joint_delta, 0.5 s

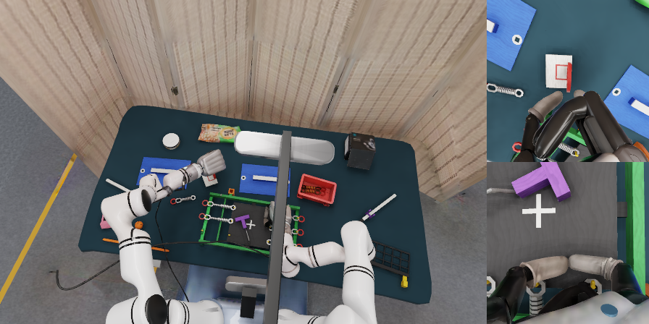R joints 66 -103 23 -104 2 83 -47, 372 -48 57, -7 38 -92, 99 -7 -10, 0, tips 15 98 106, 5 108 145, -8 77 94, -25 82 78, -43 75 77. L joints -72 -80 20 -58 84 50 11, 544 184 120, 9 3 -100, 51 -86 2, 16, tips 17 97 112, 44 113 140, 34 76 79, 51 74 70, 61 80 51. Camera 14 26 1205, 46 3 -89, 10 -99 2

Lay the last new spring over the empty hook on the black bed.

R500500500500504498498499t500500500i500500500 L550533444377358497580513t501499502i500503501
